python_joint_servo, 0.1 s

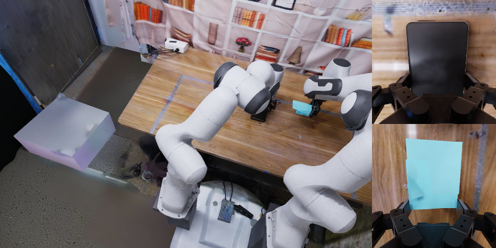R joints -34 19 34 -123 -16 138 -125, 566 -258 138, 0 0 -100, 100 1 0, 73. L joints -37 42 13 -103 -15 144 -61, 589 -18 9, 0 1 -100, 1 -100 -1, 85. Camera -440 69 1249, 53 19 -83, 34 -94 0
right.servo_j([-0.596, 0.333, 0.586, -2.153, -0.277, 2.412, -2.189])
right.gripper.move(0.073)
left.servo_j([-0.644, 0.742, 0.224, -1.795, -0.254, 2.507, -1.060])
left.gripper.move(0.085)

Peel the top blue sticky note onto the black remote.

right.servo_j([-0.595, 0.333, 0.585, -2.153, -0.277, 2.412, -2.188])
right.gripper.move(0.071)
left.servo_j([-0.632, 0.682, 0.214, -1.828, -0.265, 2.493, -1.041])
